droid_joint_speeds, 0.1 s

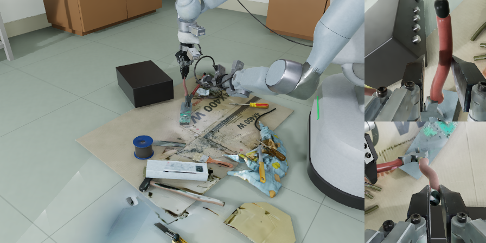R joints 13 65 -77 58 -8 15 -58, 580 -161 175, 5 6 -100, 62 78 8, 11. L joints 38 -88 43 -56 1 10 -21, 525 -216 126, 76 -53 -39, -64 -50 -58, 24. Camera 197 1084 791, 25 -80 -55, -95 -30 0

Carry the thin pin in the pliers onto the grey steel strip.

[-0.02, 0.01, -0.01, -0.02, -0.02, 0.01, 0.03, 1.00, -0.10, 0.00, 0.24, 0.06, -0.29, -0.04, -0.15, 0.77]
